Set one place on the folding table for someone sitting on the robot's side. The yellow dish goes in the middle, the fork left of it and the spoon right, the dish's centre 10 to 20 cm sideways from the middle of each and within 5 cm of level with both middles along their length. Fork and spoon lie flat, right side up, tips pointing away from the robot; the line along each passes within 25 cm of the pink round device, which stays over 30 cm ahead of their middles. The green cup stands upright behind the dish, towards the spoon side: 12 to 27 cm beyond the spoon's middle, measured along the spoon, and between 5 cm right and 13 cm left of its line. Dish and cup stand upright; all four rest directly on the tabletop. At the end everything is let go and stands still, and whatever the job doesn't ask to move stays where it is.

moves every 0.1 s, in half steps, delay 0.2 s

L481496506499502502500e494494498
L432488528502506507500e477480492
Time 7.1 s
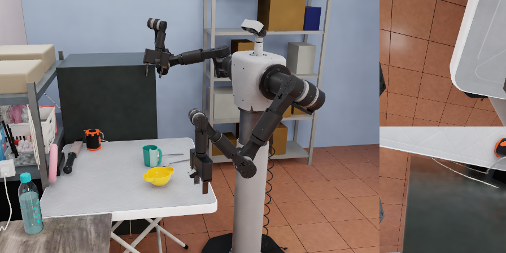C520 R441617782477597489410474465080e453614842 L509692588501600501463499593080e558681617

L379478556503512510500e456460482
L346470584503514510500e441442476
L339468607505512508500e431426474
L356472620507506505500e431418474
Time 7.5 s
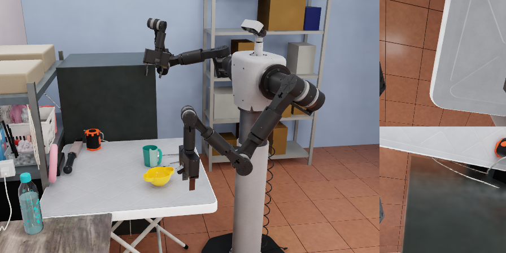C520 R441617782477597489410475465080e453614842 L487690599496600503468496595080e551674614

L383478615506500500500e436416476
L413486598506496496500e446420480
L441492572504492495500e461436485
L468494541503494499500e477460492
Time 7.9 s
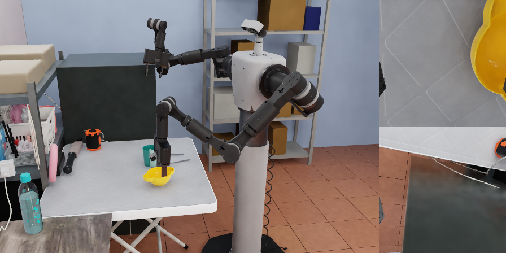C520 R441617782477597489410475465080e453614842 L462687622496600509468491594080e540660610

L487494517e492484499
L497496508
L499498508
L500498506
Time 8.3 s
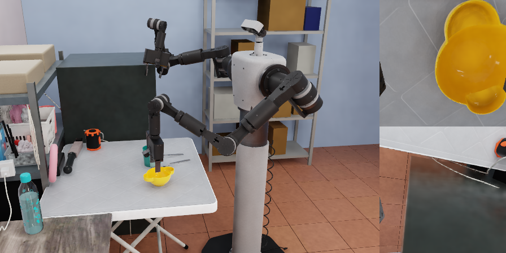C520 R441617782477597489410474465080e453614842 L458686626497600509465490593080e537654607

L500498506
L497498508
L498498506
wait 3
L513526505e512516490
L539576515e541550468
L552590515e552556464
L535554504e528532481
L511516500
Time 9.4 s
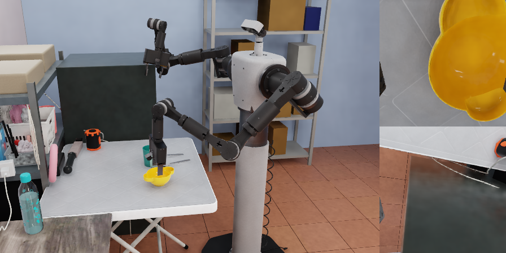C520 R441617782477597489410474465080e453614842 L464697630496599510465489593080e540658605

hold
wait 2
L501514498e503504499
L501538496e511514500
L504542495e513516500
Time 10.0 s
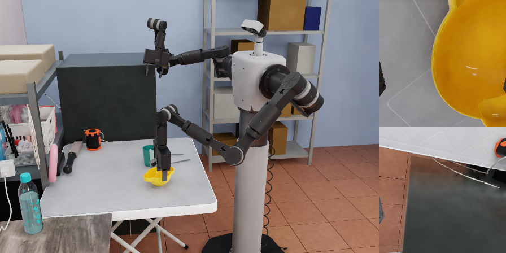C520 R441617782477597489410474465080e453614842 L465699630496599510466489593080e544662603

L505526498e506510500
L503508499
hold
hold
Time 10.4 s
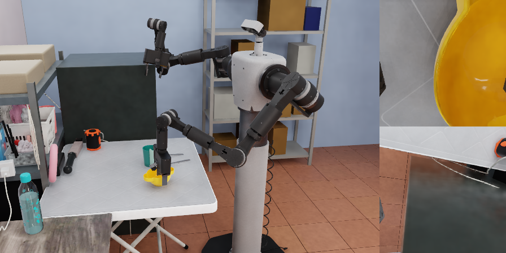C520 R441617782477597489410474465080e453614842 L465704630496599510465489593080e545664603

hold
L500500500500498500460
L500500500500498500460
L500500500501500498460
L500500500500500500460
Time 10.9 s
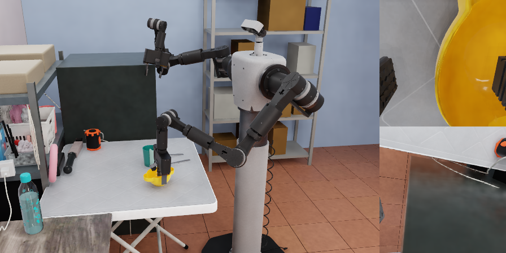C520 R441617782477597489410474465080e453614842 L465704629496599510465490593046e545664603

L500500500500500500466
L500500500500500500486
L498500499500500500495
L500500500500500500495
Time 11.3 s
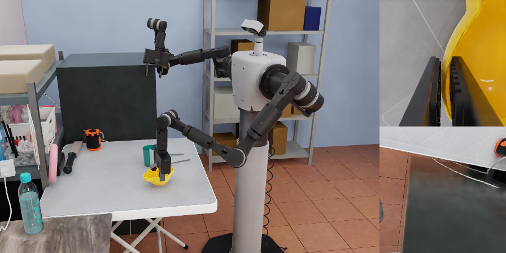C520 R441617782477597489410474465080e453614842 L465705629496599510465490593006e545664603

L500500500500500500495
L500480500
L500460500
L513448516500492500495
L529444532500484500495
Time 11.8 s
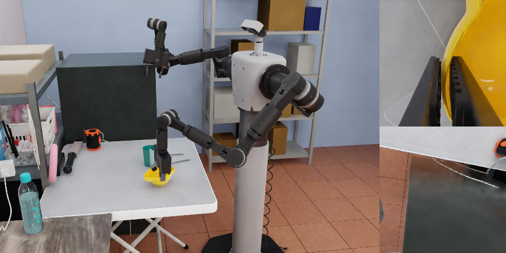C520 R441617782477597489410474465080e453614842 L466702629497600509465490593006e545664603

L537448545500484500495
L538452546499486502495
L523474530501494503495
L506494513
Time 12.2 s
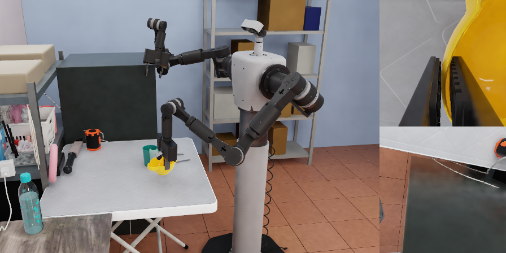C520 R441617782477597489410474465080e453614842 L473690636496600508453491588006e544664606

hold
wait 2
L523526524498498499495e514524514
L578572582496496499495e552576543
L627596630501498498495e586610568
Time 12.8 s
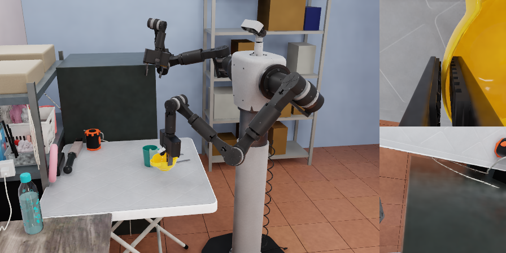C520 R441617782477597489410474465080e453614842 L475691639495600508452491587006e547669610

L617576616504500500495e582592562
L558536557e542544530
L515508516
L502500501
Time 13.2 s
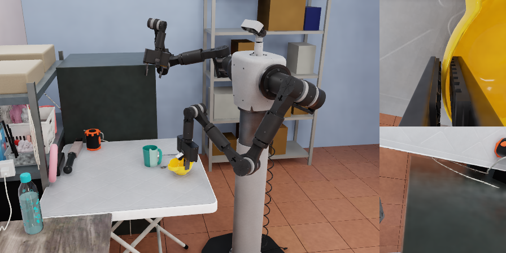C520 R441617782477597489410474465080e453614842 L494705659495600508451490586006e557682618

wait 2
L500500500500500500530
L500500500500500500530
L500500500500500500518
hold
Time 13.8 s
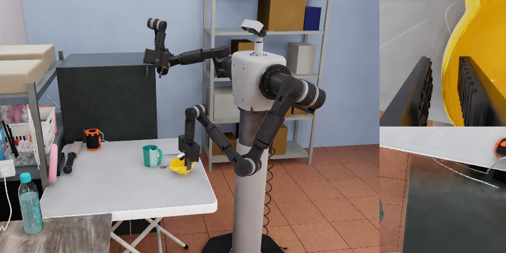C520 R441617782477597489410474465080e453614842 L494705659495600508451490586035e558683619

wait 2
L500472500
L500442500
L487424525500498500500
L476418549498496499500
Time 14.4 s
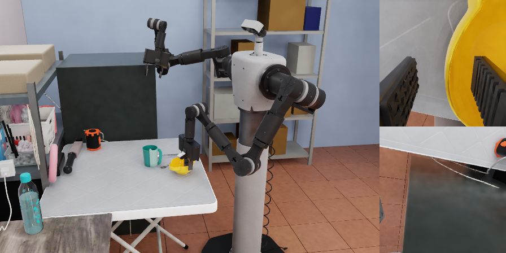C520 R441617782477597489410474465080e453614842 L495700659496600508451491587036e555680621

L469422567496498499500e426434539
L466428575496498499500e426426532
L464430570494498498500
L466432575494498498500
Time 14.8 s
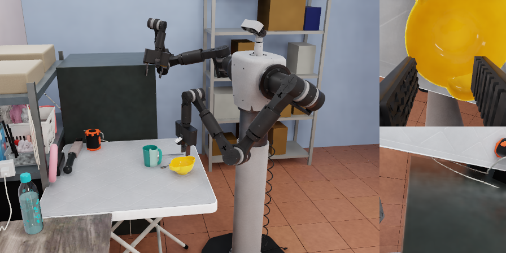C520 R441617782477597489410474465080e453614842 L490685670498600505447494585036e543670630

L467434579496496499500
L466434581496496499500e443408534
L479460550e462434505
L491482507
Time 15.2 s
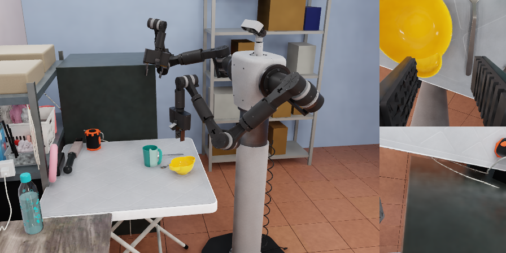C520 R441617782477597489410474465080e453614842 L483672687500600503445498583036e533657639

hold
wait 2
L496524505e504510500
L486584520501498498500e517532500
L482650532500496496500e533556504
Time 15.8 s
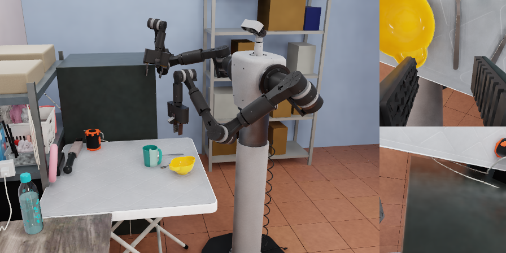C520 R441617782477597489410474465080e453614842 L481671689499600502445498583036e530653639

L491688531497496497500e542570507
L504680525494500498500e544564508
L510626514495502496500e531544507
L509554505e514518503
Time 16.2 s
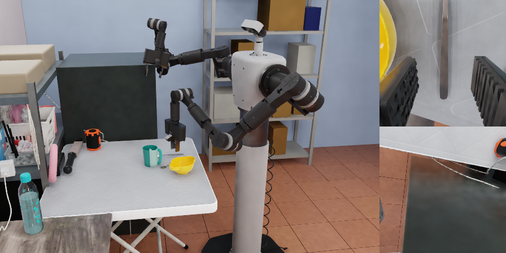C520 R441617782477597489410474465080e453614842 L478704695499600501443499582036e536662640

L504512501
hold
hold
hold
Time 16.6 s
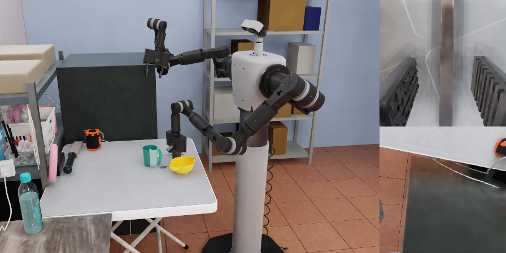C520 R441617782477597489410474465080e453614842 L479712696501600499444501583036e539666641

L508500507e504506501
L523500519e509512510
L528500523e511514510
L516500514e506508507
L504500506
hold
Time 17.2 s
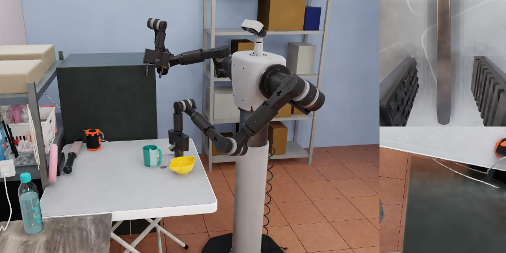C520 R441617782477597489410474465080e453614842 L483711699501600499444501583036e540667642

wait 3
L497508497e501502496
L492524493e505506493
L490528492e505506493
L496516494e502504494
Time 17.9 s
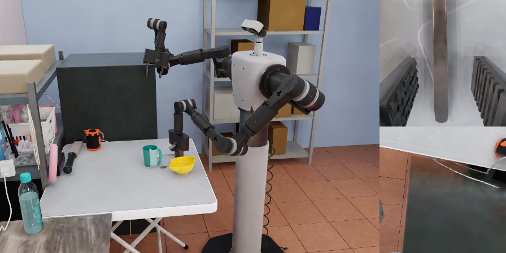C520 R441617782477597489410474465080e453614842 L482713699500600500444500583036e540667642

L499504497
hold
hold
hold
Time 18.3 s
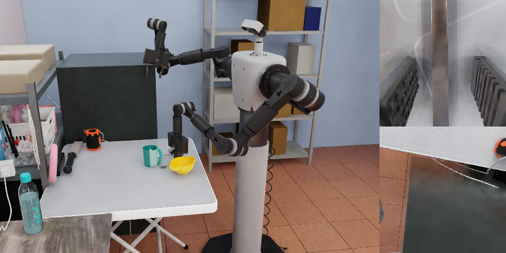C520 R441617782477597489410474465080e453614842 L481715698500600500444501583036e540668642

L500486500
L500470500
L499478502
L499492502
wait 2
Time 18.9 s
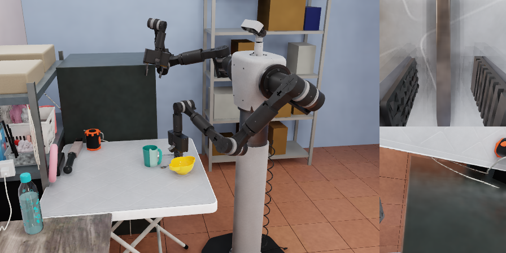C520 R441617782477597489410474465080e453614842 L482712698501600499444501583036e540667642

L507500505e504504501
L522498515e509512505
L526498516e511514506
L516500510e508508503
L506502502
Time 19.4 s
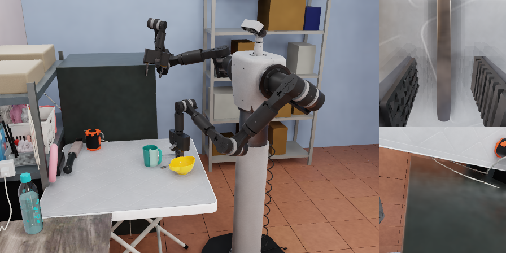C520 R441617782477597489410474465080e453614842 L485711700501600499444501583036e540668643

hold
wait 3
L491508495e499500497
L476524485e497498490
L475526482e498496489
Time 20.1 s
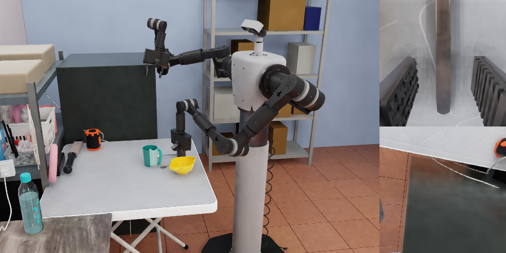C520 R441617782477597489410474465080e453614842 L485712700500600500444501583036e541668643

L488514487e498500493
L496504494
hold
hold
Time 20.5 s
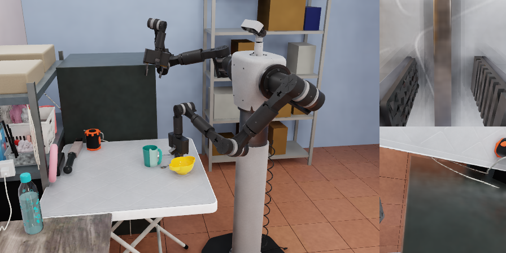C520 R441617782477597489410474465080e453614842 L482716698501600500444501583036e541668642

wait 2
L500484500
L500466500
L499476502
L499492502
hold
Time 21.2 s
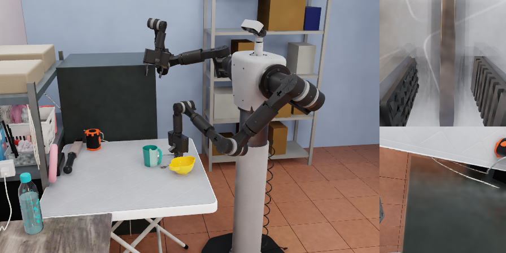C520 R441617782477597489410474465080e453614842 L482712697501600499444501583036e540667642

hold
L503500503e502502501
L512500509e505506504
L515500512e507508505
L510502508e504506501
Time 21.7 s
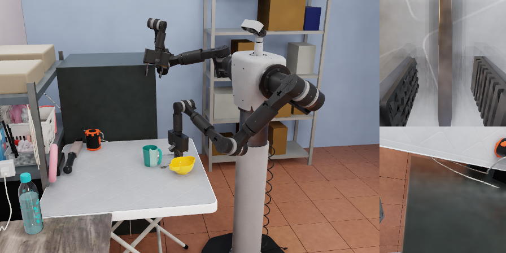C520 R441617782477597489410474465080e453614842 L482711698501600499444501583036e540667642

L504502501
hold
hold
hold
